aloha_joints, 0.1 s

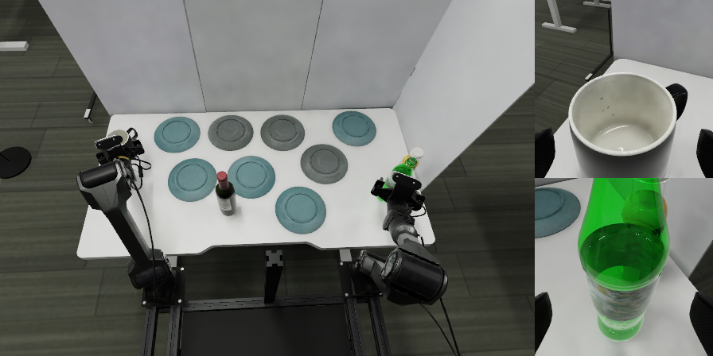R joints -25 65 -11 2 -16 -4, 254 -429 147, 77 -36 -52, -42 -91 -1, 98. L joints 23 118 -53 0 -37 -1, 467 509 91, 83 36 -42, 40 -92 -1, 98. Camera -197 16 1032, 49 -3 -87, -3 -100 2
[0.401, 2.063, -0.926, 0.005, -0.648, -0.026, 0.96, -0.431, 1.133, -0.198, 0.029, -0.284, -0.069, 0.97]

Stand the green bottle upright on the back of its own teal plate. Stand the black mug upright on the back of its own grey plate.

[0.403, 2.187, -1.085, 0.000, -0.614, -0.026, 0.97, -0.442, 1.347, -0.281, -0.017, -0.467, -0.036, 0.80]
